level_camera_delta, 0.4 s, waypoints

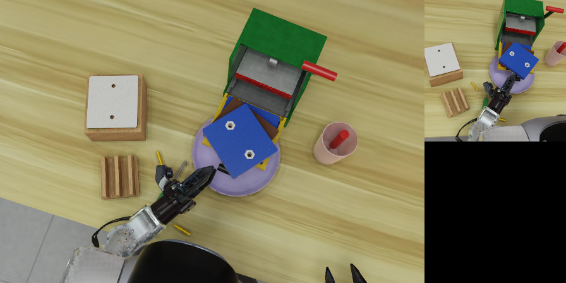R 229 816 -19, -12 42 90, -99 0 -14, 39. L -4 853 170, 77 -14 62, 15 99 4, 31. Camera 978, 0 97 26, 100 0 0

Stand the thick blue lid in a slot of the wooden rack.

R500500500500500500501 L518516488496511517499
